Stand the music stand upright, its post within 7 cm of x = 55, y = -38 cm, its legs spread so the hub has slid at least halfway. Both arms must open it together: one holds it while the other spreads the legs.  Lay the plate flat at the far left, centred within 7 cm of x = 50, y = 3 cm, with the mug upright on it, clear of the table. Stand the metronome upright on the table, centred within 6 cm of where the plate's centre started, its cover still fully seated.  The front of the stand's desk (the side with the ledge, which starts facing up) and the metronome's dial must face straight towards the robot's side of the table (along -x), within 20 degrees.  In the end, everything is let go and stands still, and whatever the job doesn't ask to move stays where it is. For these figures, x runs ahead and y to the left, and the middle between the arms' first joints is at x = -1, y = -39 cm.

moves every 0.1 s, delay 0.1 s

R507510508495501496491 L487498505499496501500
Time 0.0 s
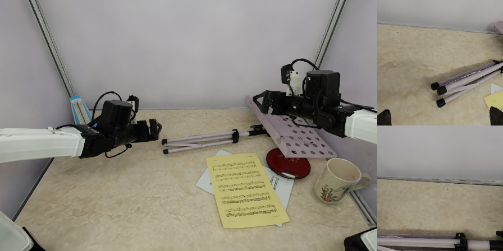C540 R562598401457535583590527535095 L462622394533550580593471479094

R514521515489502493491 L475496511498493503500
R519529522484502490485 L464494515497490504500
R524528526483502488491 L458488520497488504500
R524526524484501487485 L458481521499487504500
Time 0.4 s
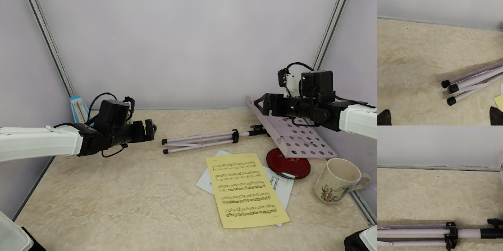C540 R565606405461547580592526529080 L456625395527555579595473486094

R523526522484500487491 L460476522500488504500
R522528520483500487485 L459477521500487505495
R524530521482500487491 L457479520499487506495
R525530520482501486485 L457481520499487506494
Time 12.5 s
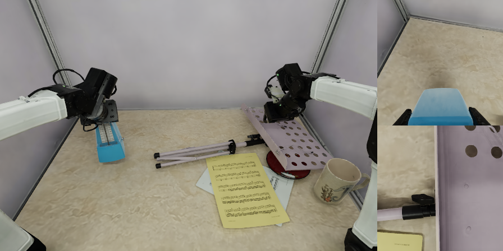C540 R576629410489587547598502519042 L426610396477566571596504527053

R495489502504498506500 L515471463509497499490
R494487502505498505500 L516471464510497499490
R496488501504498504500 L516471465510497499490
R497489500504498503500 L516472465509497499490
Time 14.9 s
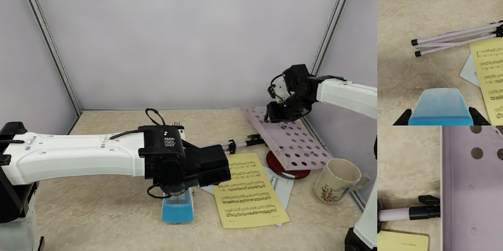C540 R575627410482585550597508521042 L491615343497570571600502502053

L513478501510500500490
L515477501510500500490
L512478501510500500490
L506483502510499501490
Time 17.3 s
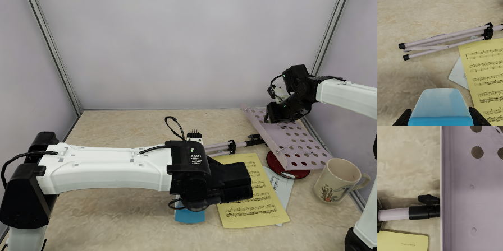C540 R575628410482585550597508521042 L500617342498563577600503500052

hold
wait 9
R497509507500501499500 L500515498498501499490
R495518513500502498500 L499527497496501499490
R495518513 L499528497496501499490
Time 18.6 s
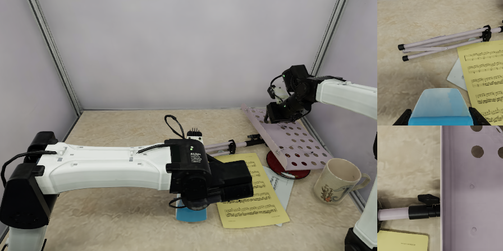C540 R575629410482585549597508521042 L500617342498563577600502500052

R495519518502502499493 L498523497496501499490
R494513519504502500493 L501513497496501497490
R493510521506502500495 L501510497497501496490
R494507518505502500500 L499509497497501498490
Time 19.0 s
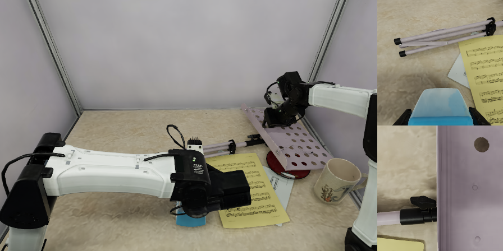C540 R575636412484587546598508520035 L500623342498564577600503500052

R494506516505502500493 L498509497497501499490
R495504515505502500493 L498506497496501499490
R495503515505502500495 L498507497496501499490
R495504514504502500500 L497508497496501499490
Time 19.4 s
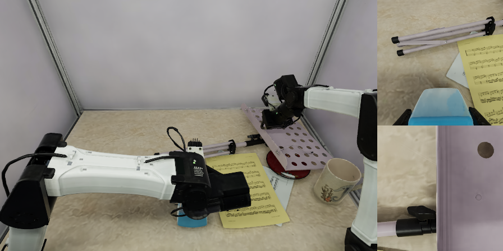C540 R574640415484587547598507520029 L501624342498563577600502500052

R495504513504502500500 L497509496496501499490
R495503514504502501500 L497509496496501500490
R495502514504502501500 L497508496496501499490
R495500513504502501500 L497507496497501499490
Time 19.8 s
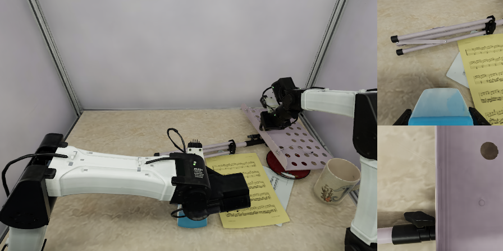C540 R574643416484587546598507520029 L501625342498564577600502500052

R496497512504502501500 L497507496496501499490
R496495510505502501500 L497506497496501499490
R496493510505502501500 L497504497496501499490
R496494509504502501500 L497504497497501499490
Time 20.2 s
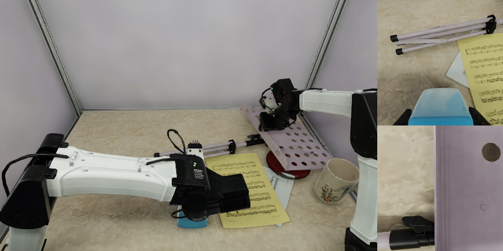C540 R573644417484587547598507520029 L501626342499564577600502500052

R496494508504501500500 L497503496497501499490
R497495507503501500500 L497503496497501500490
R498496506 L498503497497501500490
R500498503 L499503497497501501490
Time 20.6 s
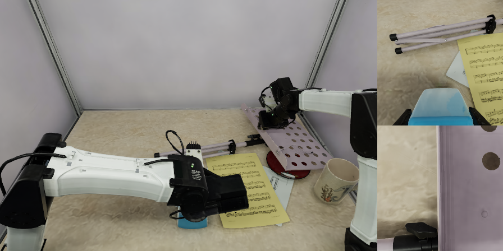C540 R572643418484586549598507519029 L500626342500564577600500500052

L499502498
L499502498
L499501499
L499501499
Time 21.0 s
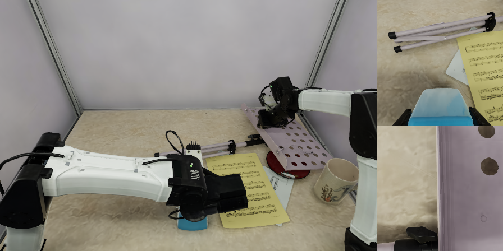C540 R572642419484585550598507519029 L500627342500565576600500500052

hold
hold
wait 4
R500501499500500500471 L500501499499500500524
R500501499500500500471 L500501500499500500524
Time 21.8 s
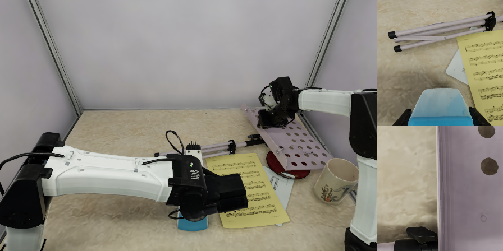C540 R572642419484585550598507519022 L500627342500565576600500499053

R500501499500500500485 L500501499499500500523
R502502499
R502502500 L502499500
R501502499 L502499501
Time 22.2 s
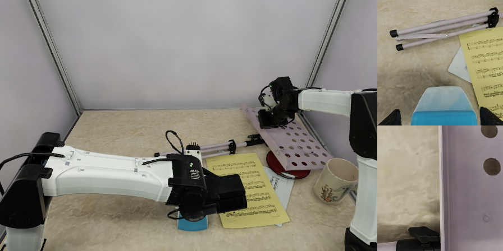C540 R572642419484585550598507519003 L500627341499566575600502499075

R501502499 L502499501
R497488501 L502491500
R494474503 L502483498
R490460506 L502476497
R487447508 L500474497
R484437509504499501498 L497475496
R482431509507499502498 L495477495
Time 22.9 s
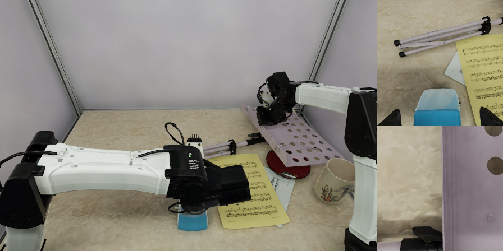C540 R571639419488588546598505518003 L501620341501566575600499499075

R477428506512498502498 L495479495
R471426503515496502498 L496481496501500503500
R467426499520495501498 L497482498502501503500
R474433499518496503498 L498491498502501504500
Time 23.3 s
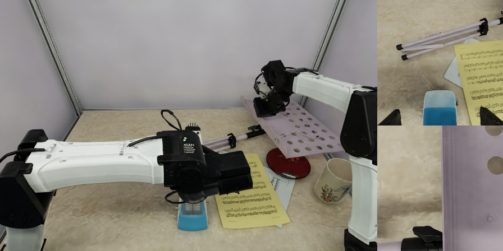C540 R567630420492588547598498520003 L501611341502566575600498500075

R475423500523496503498 L498492501503501504500
R485424503522498505498 L499496501503501504500
R491427505521499506498 L500498501503501504500
R489421505524498504498 L500496506505502504500
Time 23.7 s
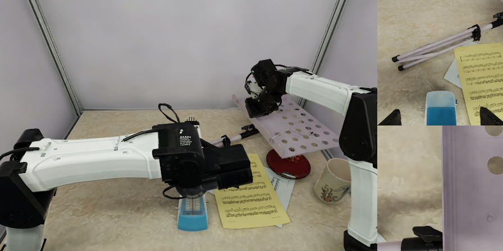C540 R560626417493586550597494525003 L500608341502566575600497499075

R488428505522498505498 L500497507505502504500
R482420503526496503498 L501493512506502503500
R483424504525496505498 L501493511506501502496
R486429505523497506498 L501493510506501501500
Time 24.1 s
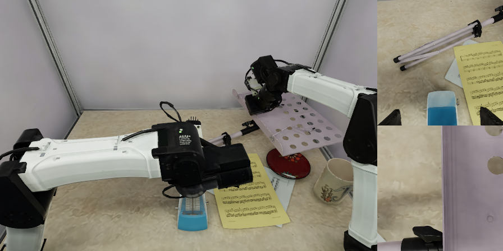C540 R559621416495584554596490525003 L500607341502566575600500497075

R484422505526496504498 L500490516508501500500
R488427508524498505498 L500490515508501499500
R490429509523498505498 L499492513507500500500
R486420507527497504498 L499491517508500500500
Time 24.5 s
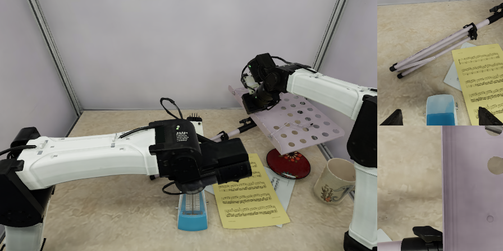C540 R555618415494581558595487528003 L501605343504564577600499495072

R489423507525498504498 L500495514507500501500
R491425507524498504498 L500497513507500501500
R487417506527497502498 L498495517508501501500
R491422507526498503498 L498496514508500501500
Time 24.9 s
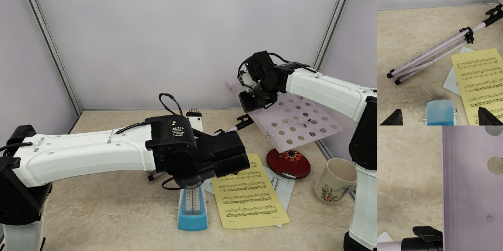C540 R552614414494578562594484530003 L501604346506562578600499493072

R493424508525498503498 L498496513507500501500
R496427508523499504498 L499496510506499500500
R493419507526498502498 L499495514507500501500
R494421507525499502498 L498496514507500501495
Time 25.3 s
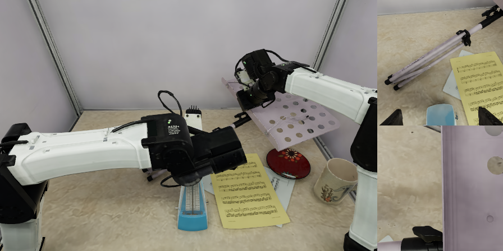C540 R550611414493576565593481532003 L501603348507561579600499492072

R495422507525499502498 L498497513507499501495
R497424507524499503498 L499497510506499501500
R501427508523500504498 L500499506505499501500
R503429508522501504498 L499500505504499501500
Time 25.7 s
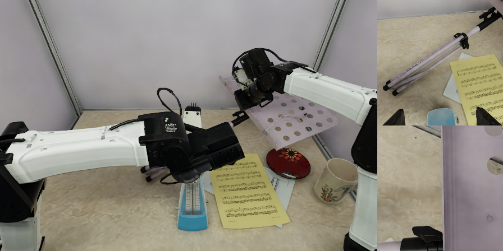C540 R547609413493574567592479533003 L501602350508559580600499491067

R496417506527499501498 L498497513507499501500
R496419506526499501498 L498497512506499501500
R496428507523500503498 L499496510505499500500
R491431506523499502498 L500492513505501499500
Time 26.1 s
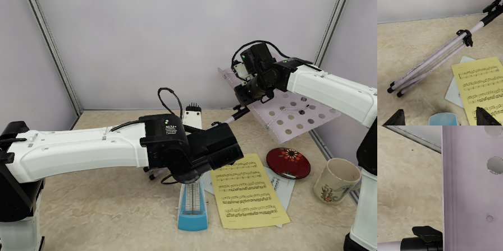C540 R547601413494567574590471534003 L500602352507556582600501491067

R485431505524497501498 L500489517506502499500
R478424502526495499498 L498487523508503499500
R482429502524496500498 L499488519507502499494
R483426502526496498498 L501488519507503499494
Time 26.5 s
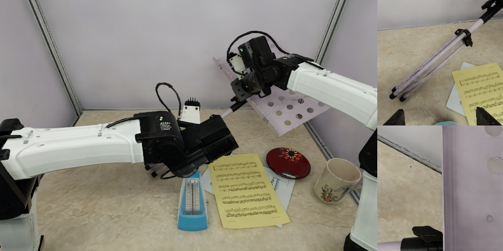C540 R542593413493560580586463535003 L499600356509553585599501489067

R486425503526496497498 L504488519507504498500
R484421502528495495498 L503489522508504499500
R492428504526498497498 L502491519506503499500
R490427503527497496498 L504488519507503498500
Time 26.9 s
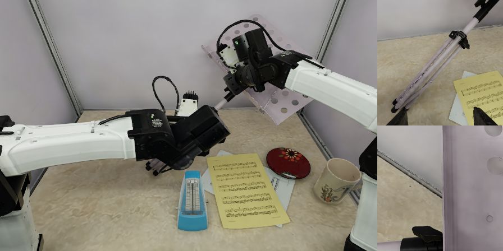C540 R535583412490549586580452537003 L499598362511548587599502486062

R488427502527496495498 L505488519507504498495
R485421501529494492498 L504489522508505498495
R491428501526496494498 L504490517506504498494
R489428502527495493498 L505488518506504497500
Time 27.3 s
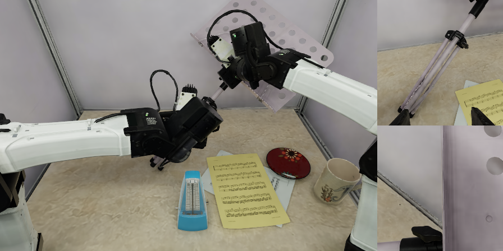C540 R530573412487537592571439535003 L498595368513542590599503484057

R486429502527494493498 L508487517506506496500
R481426500528491492498 L507488521507506497500
R478423500530489490498 L505489524507507497500
R473425500530487491498 L508487524507508496495
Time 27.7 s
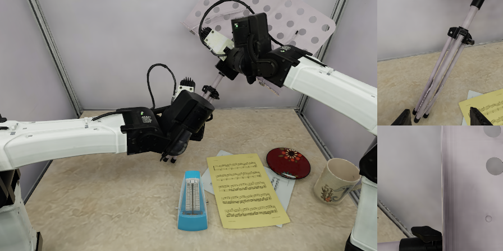C540 R526563411484525595558424530003 L497592374514536592599504483055

R469427500531485492498 L509486522507509496495
R467427498531483494498 L511484522507510496494
R465425495531481495498 L511484522508510496500
R471431493526483500498 L511488515506509496495
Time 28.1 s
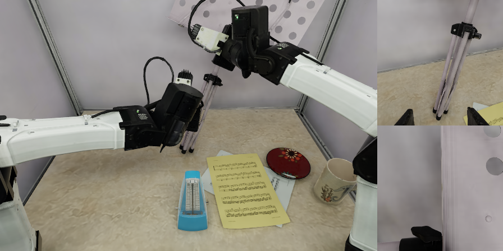C540 R521555412478515596539411523003 L496590381517530594598506481049

R471429491527482501498 L511488514506509496500
R472427489528480500498 L511487515506510496500
R469425488530478498498 L510485519507510496500
R474432489527481502498 L509489515506509496500
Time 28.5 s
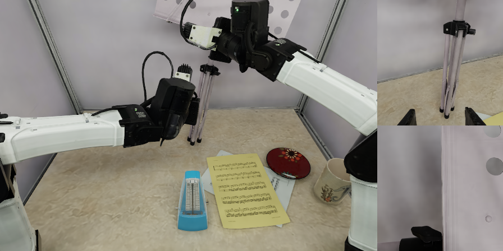C540 R515548413468508594524404517003 L496587387520525595597507477046

R475431487527481501498 L510489515506509497500
R476432486527480500498 L512489515507510497495
R475429485528479499498 L512488519508511497495
R481437484525482501498 L510488523509511497494
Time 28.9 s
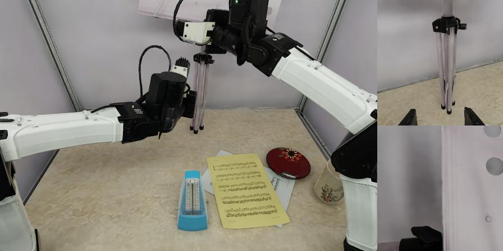C540 R508541412456501590514401508003 L495583392523519595597507475043

R489447485520486504498 L511490524509511498500
R496457487516489506498 L514492523508512498495
R499460489514491507498 L517495523508512499500
R500459490513492508498 L518497524508512499495
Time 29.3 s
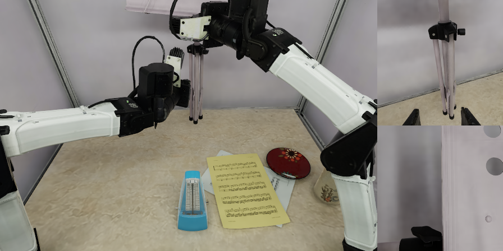C540 R504537411448497586508400501003 L492578399526511596596508473037

R500458490514493509498 L520497525508512500500
R501458490513493510498 L520494523509512499500
R500461490512494510498 L519489521509512498500
R500464491511495510498 L518486517509511497500
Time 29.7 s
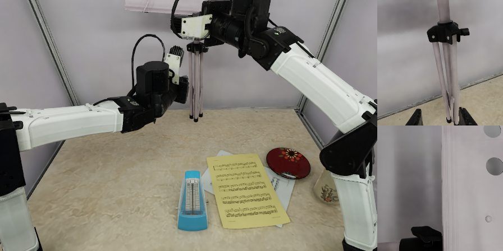C540 R504536411445496584507400500003 L492579406530508595594512469034

R501466491511497509498 L518488511507510497500
R502470494509499509498 L518490509506510497495
R503477496507500507498 L518492509506510497495
R503483497505501505498 L518493511506509497500
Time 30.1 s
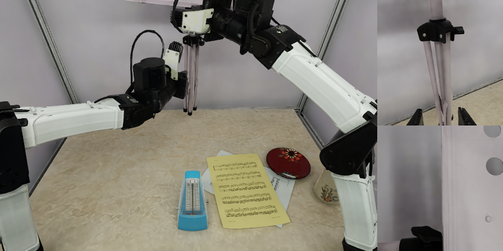C540 R503531409442489581512401495003 L492576409534503594593513466031

R502488499504501504498 L516494513506508497500
R502491499503501504498 L516494512506508497500
R502492499503501503498 L516494509505508498500
R501492499503501503498 L516495507504508497500
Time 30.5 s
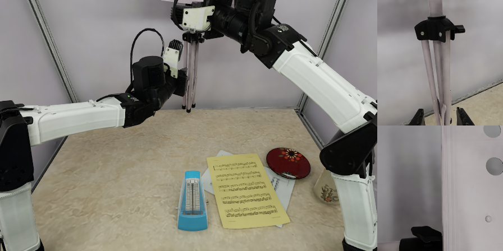C540 R503529409443487581513401494003 L493575412535500594593513465029

R501492499503500503498 L516495505504508497500
R501492499503500503498 L516497504503507497500
R501492499503500503498 L516498504503507498500
R501493499503500503498 L516499504503506498500
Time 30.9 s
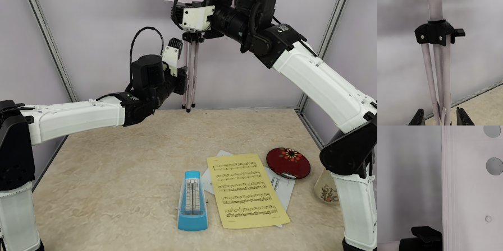C540 R503529409443487581513401493003 L493574413537499593592513464029

R501492499503500503498 L514500503502506498500
R501492499503500503498 L509500501501504499500
R502489498503500503498 L504498499501503499500
R502489497503500503498 L500494499
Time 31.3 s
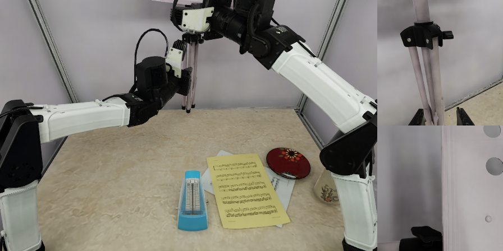C540 R503530409443487581513401494003 L497575414541498591590513460029

R502489497503500503498 L499495499
R502489497503500503498 L498497500
R502489498503500503498 L498498500
R502489498503500503498 L498499499
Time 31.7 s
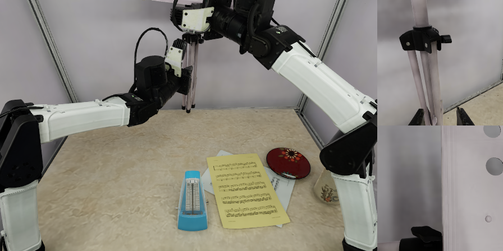C540 R503530409443487581513401494003 L497574414542496591590513459029

R502489498503500503498
R502489498503500503498
R502489498503500503498
R502489498503500503498
R502489498503500503498
R502489498503500503498
R502491498503500503498
R501494499502500502498
R500496500
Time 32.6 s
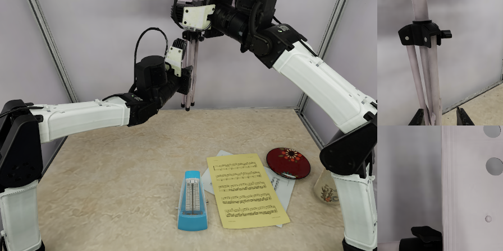C540 R503528409443486581514401493003 L497574414542496591590513459029

R500496500
R500496500
R500496500
R500496500
R500496500
R500496500
R500496500
R500496500
R500496500
R500496500
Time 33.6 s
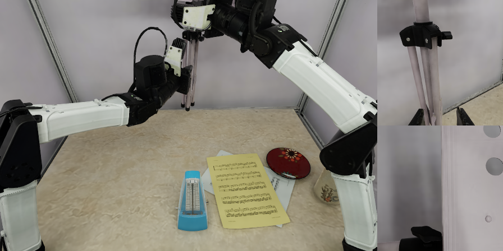C540 R503528409443486581514401493003 L497573413542496591590513459029

R500496500
R500496500
R501496500
R501496500 L504502510507501496500
R500496500 L507502519513501492500
R500496500 L510502529518502489500
R500496500 L515510534518502490500
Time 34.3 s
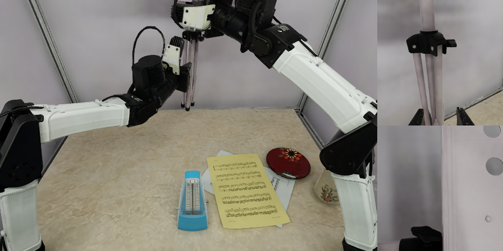C540 R503528409443486581514401493003 L496571415541488591591511460029

R500496499 L518513530515504492500
R500496500 L517500522512504494500
R500496500 L514485514510504494500
R501496500 L512479511509503495500
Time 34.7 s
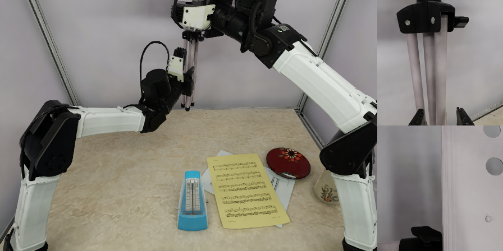C540 R503528409443486581514401493003 L499578425540479589592510461029

R500495500 L511486511506503497500
R500496500 L512501513503503499500
R500495499 L514512515501503501500
R500495499 L514516516500502502500
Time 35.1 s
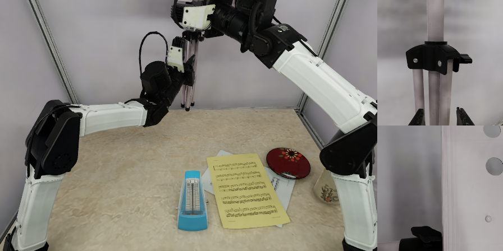C540 R503528409443486581514401493003 L499570426539470587592507461029

R500495500 L514515515500502502500
R501495500 L513514512499502502500
R501495500 L511513510499503502500
R500495499 L510514508499503503500
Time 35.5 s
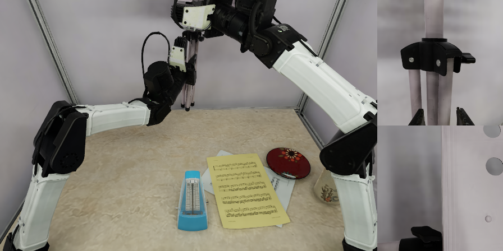C540 R503528409443486581514401493003 L501570428539469587592507461029

R500495499 L510515508499503503500
R500495499 L510515507499502503500
R501496500 L510515507498502503500
R501495500 L509515506498502503500
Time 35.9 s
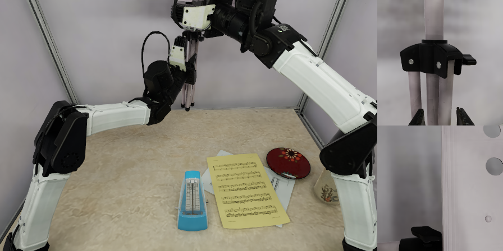C540 R503528409443486581514401493003 L501570429540469586592507461029

R501495500 L507512504498502502500
R500495499 L503505502
R500495499 L500498500
R500495499 L499495499
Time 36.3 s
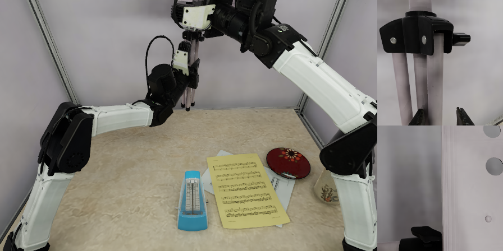C540 R504528409443486581514401493003 L503575430542473586591509459029

R500495499 L498496500
R500495499 L499496500
R500495499 L499497500
R500495499 L499498500
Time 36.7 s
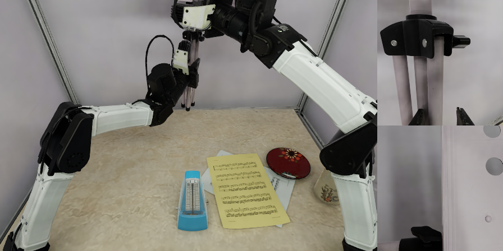C540 R504528409443486581514401493003 L503574430542472586591509459029

R500495499
R500495499
R501495500
R501495500 L499500500500499500471
R501495500 L499500500500499500471
